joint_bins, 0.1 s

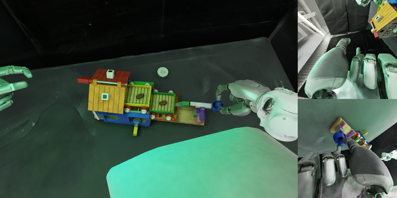R joints 127 -66 -69 117 -71 -21 -21, 405 -216 126, 9 37 -92, -97 23 0, 18, tips -44 -81 196, -43 -108 197, -25 -78 97, -5 -81 91, 14 -86 82. L joints 34 -71 59 81 -26 39 -7, 479 313 312, -2 -99 -13, 83 6 -56, 40, tips -49 71 197, -48 119 197, -27 76 99, -5 78 94, 13 84 84. Camera 159 60 799, 41 -7 -91, -17 -98 0

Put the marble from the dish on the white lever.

128 128 128 128 128 128 128 4 128 128 128 128 128 128 128 128 128 128 128 128 128 128 128 128 128 128 128 128 128 128 108 128 128 128 128 128 128 128 128 128 128 128 128 128 128 128
